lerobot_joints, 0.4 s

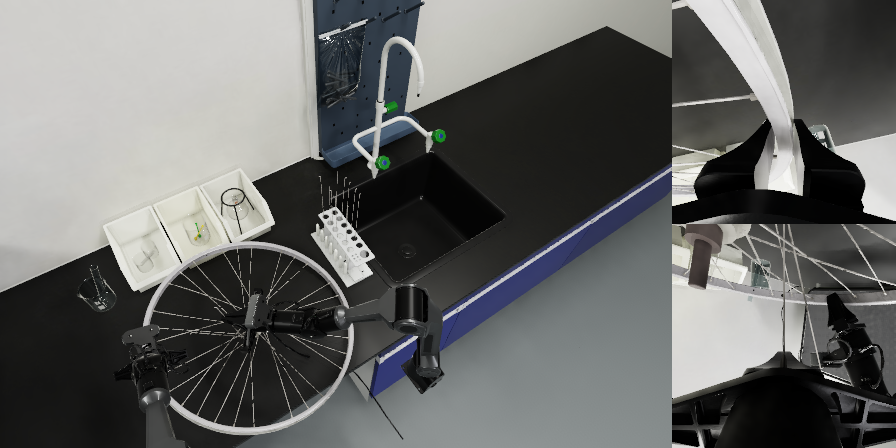R joints 50 102 -58 0 -31 -3, 331 90 211, 65 75 -11, -76 65 -9, 1. L joints -5 87 -58 15 35 -6, 377 304 133, 61 7 -79, 13 97 19, 14. Camera -236 142 1235, 51 -34 -79, -56 -83 0
{"right_j1.pos": 50.3, "right_j2.pos": 102.0, "right_j3.pos": -58.0, "right_j4.pos": 0.4, "right_j5.pos": -30.7, "right_j6.pos": -3.1, "right_grip.pos": 1, "left_j1.pos": -5.2, "left_j2.pos": 87.2, "left_j3.pos": -57.9, "left_j4.pos": 15.2, "left_j5.pos": 35.5, "left_j6.pos": -6.1, "left_grip.pos": 17}

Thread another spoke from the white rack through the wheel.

{"right_j1.pos": 50.6, "right_j2.pos": 102.3, "right_j3.pos": -58.3, "right_j4.pos": 0.1, "right_j5.pos": -29.3, "right_j6.pos": -3.4, "right_grip.pos": 0, "left_j1.pos": -5.2, "left_j2.pos": 87.2, "left_j3.pos": -57.9, "left_j4.pos": 15.2, "left_j5.pos": 35.5, "left_j6.pos": -6.1, "left_grip.pos": 11}
